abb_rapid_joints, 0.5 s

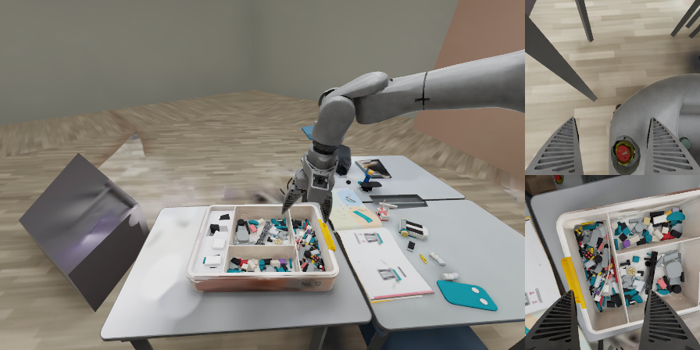R joints 64 -37 -120 -94 1 27 63, 546 -97 155, 15 7 -99, 17 98 10, 119. L joints 100 3 -5 -137 -2 66 -5, 204 265 -207, 35 0 -94, 0 -100 0, 119. Base. Camera 43 24 590, 86 1 -51, 2 -100 0
T_ROB_R: MoveAbsJ [63.9,-37.0,-119.6,-93.6,1.3,26.6,63.0], vmax, fine, tool0;
T_ROB_R: g_MoveTo 118.9;
T_ROB_L: MoveAbsJ [100.2,2.7,-5.5,-136.7,-1.6,66.2,-4.7], vmax, fine, tool0;
T_ROB_L: g_MoveTo 119.0;
Set_base [0.0,0.0,0.0];

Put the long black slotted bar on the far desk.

T_ROB_L: g_MoveTo 118.8;
Set_base [24.1,-4.8,1.4];
